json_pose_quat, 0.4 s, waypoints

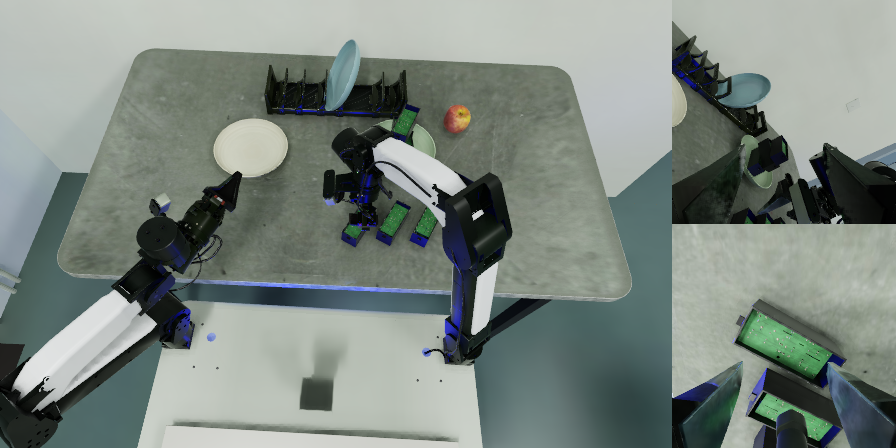R 284 -80 86, -3 2 -100, 100 2 -3, 63. L 241 179 254, 91 -41 0, -20 -45 87, 59. Camera -187 -29 920, 47 1 -89, 5 -100 2
{"right": {"position": [0.284, -0.080, 0.086], "rotation": [0.015, -0.701, -0.713, 0.004], "gripper": 0.063}, "left": {"position": [0.241, 0.179, 0.254], "rotation": [0.474, 0.672, 0.221, 0.524], "gripper": 0.059}}

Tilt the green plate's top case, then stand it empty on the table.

{"right": {"position": [0.290, -0.080, 0.106], "rotation": [-0.014, -0.900, -0.433, -0.037], "gripper": 0.064}, "left": {"rotation": [0.473, 0.673, 0.221, 0.523]}}
